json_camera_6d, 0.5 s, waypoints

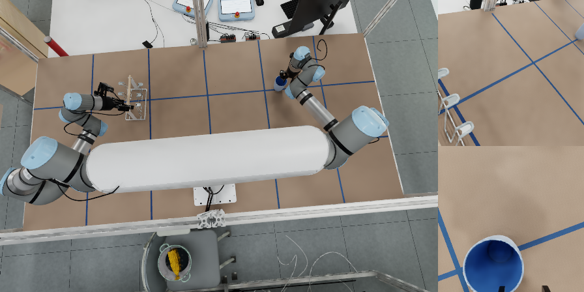R 440 -414 1638, 1 23 97, 96 26 -7, 41. L -498 -229 1412, 56 -8 82, 76 43 -48, 88. Camera 1645, -1 -23 -97
{"right": {"position": [0.440, -0.414, 1.638], "rotation": [0.267, -0.938, 0.220, 0.964, 0.258, -0.072], "gripper": 0.041}, "left": {"position": [-0.498, -0.229, 1.412], "rotation": [0.316, -0.897, -0.309, 0.763, 0.434, -0.479], "gripper": 0.088}}

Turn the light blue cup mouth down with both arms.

{"right": {"position": [0.447, -0.421, 1.682], "rotation": [0.267, -0.938, 0.220, 0.964, 0.257, -0.072], "gripper": 0.042}, "left": {"position": [-0.498, -0.229, 1.412], "rotation": [0.316, -0.898, -0.307, 0.764, 0.433, -0.479], "gripper": 0.088}}
